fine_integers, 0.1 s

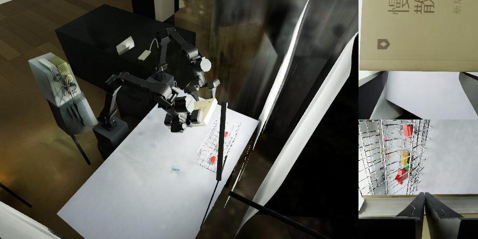R 467 -134 191, 40 36 -84, -86 -18 -48, 1. L 448 46 197, 55 -26 -79, -83 -14 -53, 86. Camera 787 -735 1033, -35 54 -76, 84 53 0
46713,-13428,19060,-20638,15553,-1462,84,44849,4638,19678,-20441,19133,-9097,8568

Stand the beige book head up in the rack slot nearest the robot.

47687,-12523,21562,-19480,14837,-2494,129,46558,3347,22383,-18428,19130,-10585,8534
